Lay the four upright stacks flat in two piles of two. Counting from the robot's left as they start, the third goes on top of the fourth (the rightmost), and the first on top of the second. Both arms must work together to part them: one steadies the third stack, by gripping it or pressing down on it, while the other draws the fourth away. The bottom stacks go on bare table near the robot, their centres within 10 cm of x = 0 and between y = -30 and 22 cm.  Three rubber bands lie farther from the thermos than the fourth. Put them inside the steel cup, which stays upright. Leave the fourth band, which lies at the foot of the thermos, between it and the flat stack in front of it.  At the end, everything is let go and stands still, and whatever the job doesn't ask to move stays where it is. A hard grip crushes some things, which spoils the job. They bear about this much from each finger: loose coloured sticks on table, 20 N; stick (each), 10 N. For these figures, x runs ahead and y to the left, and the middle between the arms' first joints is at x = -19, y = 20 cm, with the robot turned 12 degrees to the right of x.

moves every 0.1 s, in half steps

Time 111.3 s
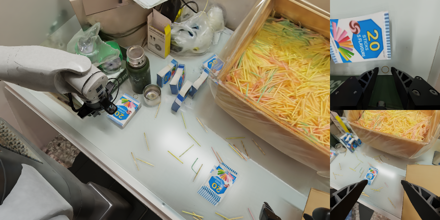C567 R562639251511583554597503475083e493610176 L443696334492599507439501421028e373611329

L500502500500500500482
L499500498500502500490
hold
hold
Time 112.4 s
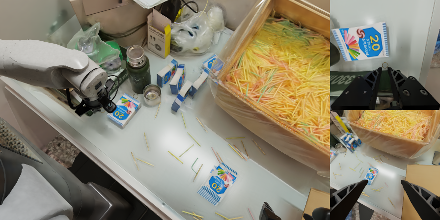C567 R562639251511583554597503475083e493610176 L445688333491599508435500424015e376608333

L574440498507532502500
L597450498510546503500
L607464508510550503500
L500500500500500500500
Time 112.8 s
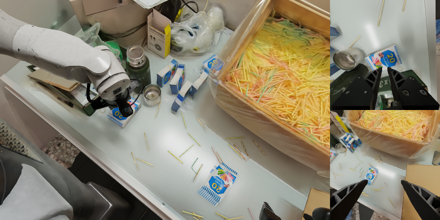C567 R562639251511583554597503475083e493610176 L462680332493599514418502443015e393603343

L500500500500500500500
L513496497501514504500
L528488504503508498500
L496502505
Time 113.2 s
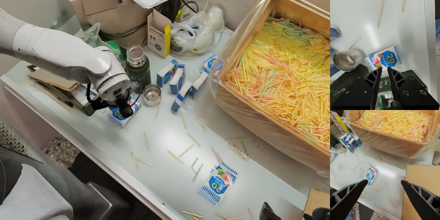C567 R562639251511583554597503475083e493610176 L462680332493599515416502445015e393603344

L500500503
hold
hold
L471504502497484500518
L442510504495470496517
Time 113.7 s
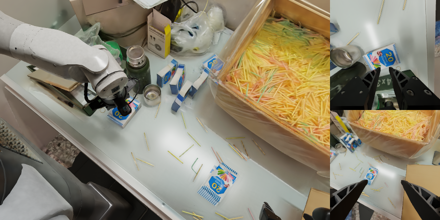C567 R562639251511583554597503475083e493610176 L458681333492599513421502439026e389603342

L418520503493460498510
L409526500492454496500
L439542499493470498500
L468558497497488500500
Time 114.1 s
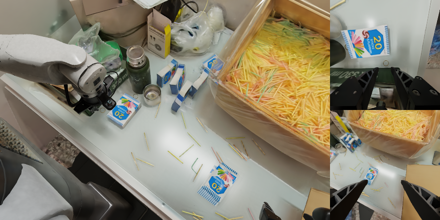C567 R562639251511583554597503475083e493610176 L444688334492599507438501421032e373606334

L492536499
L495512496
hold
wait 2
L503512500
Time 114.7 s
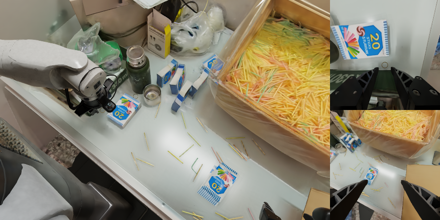C567 R562639251511583554597503475083e493610176 L444691334492599507439501421032e373608332

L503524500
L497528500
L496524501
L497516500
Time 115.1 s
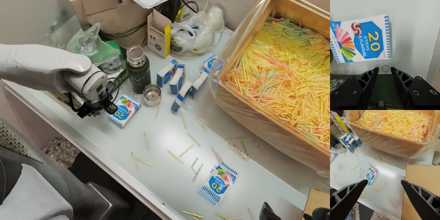C567 R562639251511583554597503475083e493610176 L444696334492599507439501421032e374610330

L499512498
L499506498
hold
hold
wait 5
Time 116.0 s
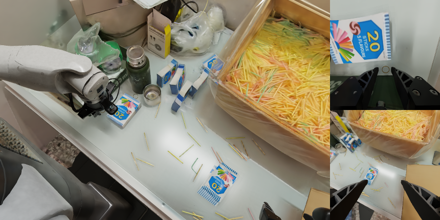C567 R562639251511583554597503475083e493610176 L444696334492599507439501421032e374610330

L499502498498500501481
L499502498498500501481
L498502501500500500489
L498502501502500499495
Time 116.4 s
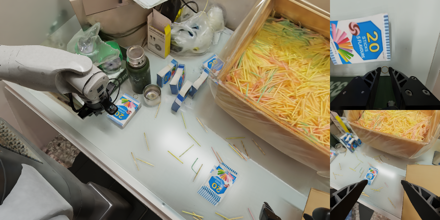C567 R562639251511583554597503475083e493610176 L444697334492599506439500421019e374610330

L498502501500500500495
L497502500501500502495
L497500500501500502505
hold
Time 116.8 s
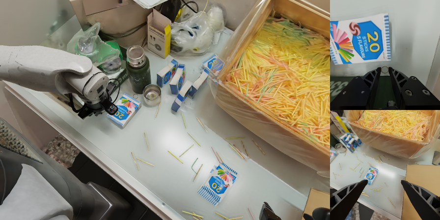C567 R562639251511583554597503475083e493610176 L444697334492599507439500421019e374610330

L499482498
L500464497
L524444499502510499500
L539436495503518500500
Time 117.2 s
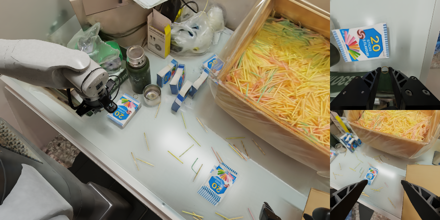C567 R562639251511583554597503475083e493610176 L446689333491599507436500423019e377607334

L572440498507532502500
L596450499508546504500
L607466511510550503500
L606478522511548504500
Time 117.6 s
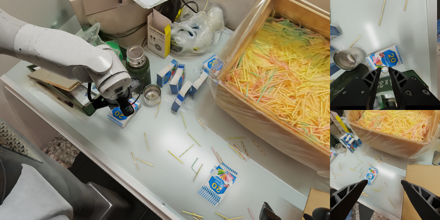C567 R562639251511583554597503475083e493610176 L465680333492599515414501448019e395603344

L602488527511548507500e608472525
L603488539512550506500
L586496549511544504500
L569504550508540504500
